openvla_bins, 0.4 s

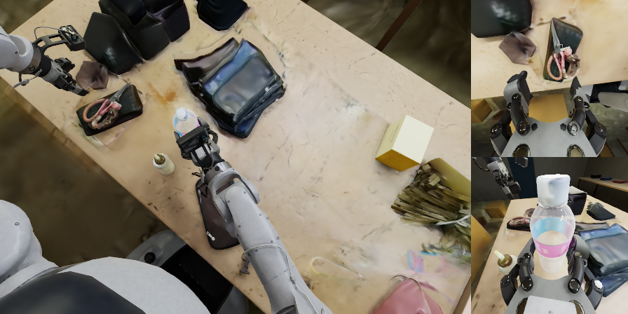R -132 -82 776, -56 -77 31, 83 -54 14, 67. L -457 -214 811, 19 9 98, 66 72 -20, 77. Camera 891, 0 -27 -96

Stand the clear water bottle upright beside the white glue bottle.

118 133 162 128 128 128 106 128 128 128 128 128 128 164
